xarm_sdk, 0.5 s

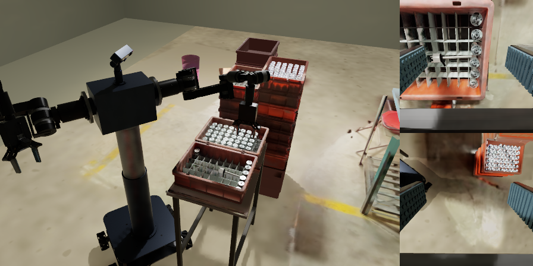R 354 -490 478, 32 2 -95, 61 -77 19, 84. L 421 559 312, 0 0 -100, 79 62 0, 83. Base. Head 45 42. Camera 1497 -351 1279, -72 41 -56, 50 87 0
right.set_servo_cartesian([353.9, -489.7, 478.0, 168.6, -14.8, 41.6])
right.set_gripper_position(850)
left.set_servo_cartesian([421.0, 559.2, 311.7, 179.8, -0.1, 128.1])
left.set_gripper_position(839)
base.move(0.0, 0.0, 0.0)
head.move(45.1, 42.1)

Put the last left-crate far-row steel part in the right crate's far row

right.set_servo_cartesian([354.0, -489.7, 478.0, 168.7, -14.7, 41.5])
left.set_servo_cartesian([422.9, 552.9, 324.9, 179.8, 0.0, 127.9])
left.set_gripper_position(850)
head.move(45.1, 42.0)
